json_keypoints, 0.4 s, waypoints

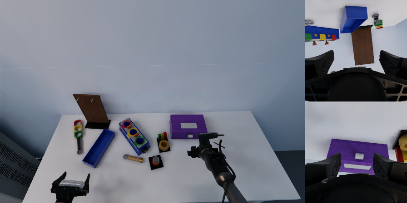R 294 -303 146, 60 -3 -80, -5 100 -8, 55. L 171 289 155, 93 -3 -36, 8 99 12, 100. Camera -60 -53 916, 67 -2 -74, -3 -100 0
{"right": {"points": [222.8, -299.4, 241.8, 296.2, -340.6, 148.4, 292.5, -265.9, 142.7]}, "left": {"points": [59.3, 293.0, 198.3, 176.1, 348.4, 162.4, 166.4, 229.9, 148.0]}}

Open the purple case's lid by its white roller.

{"right": {"points": [326.3, -293.3, 224.7, 382.6, -331.1, 119.1, 384.1, -257.4, 119.2]}}
